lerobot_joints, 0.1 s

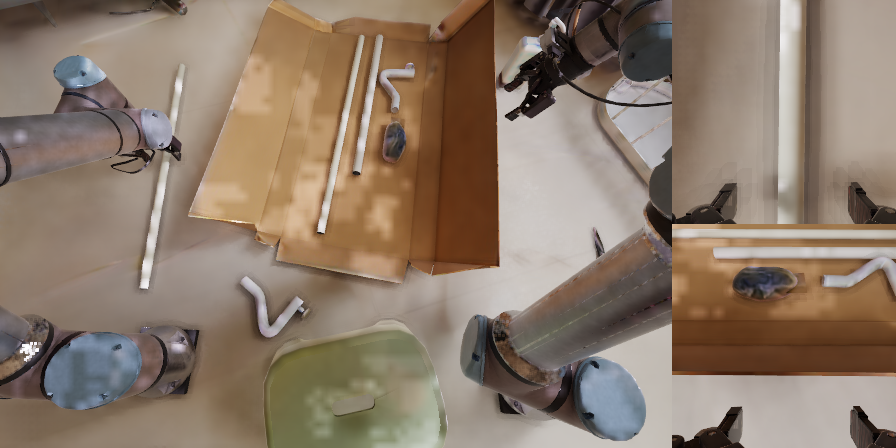R joints 70 -69 92 -107 -65 77, 637 -394 161, 5 42 -91, 99 -13 -1, 86. L joints 90 -67 113 -135 -90 -6, 539 550 18, 0 0 -100, -10 99 0, 88. Camera 76 1 756, 35 4 -94, 5 -100 -2
{"right_j1.pos": 70.2, "right_j2.pos": -68.6, "right_j3.pos": 91.6, "right_j4.pos": -106.9, "right_j5.pos": -65.2, "right_j6.pos": 76.7, "right_grip.pos": 98, "left_j1.pos": 89.7, "left_j2.pos": -67.2, "left_j3.pos": 112.7, "left_j4.pos": -135.1, "left_j5.pos": -90.0, "left_j6.pos": -5.5, "left_grip.pos": 100}

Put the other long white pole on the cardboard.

{"right_j1.pos": 70.2, "right_j2.pos": -68.6, "right_j3.pos": 91.6, "right_j4.pos": -106.9, "right_j5.pos": -65.2, "right_j6.pos": 76.7, "right_grip.pos": 99, "left_j1.pos": 89.6, "left_j2.pos": -67.2, "left_j3.pos": 112.7, "left_j4.pos": -135.1, "left_j5.pos": -90.0, "left_j6.pos": -5.5, "left_grip.pos": 54}
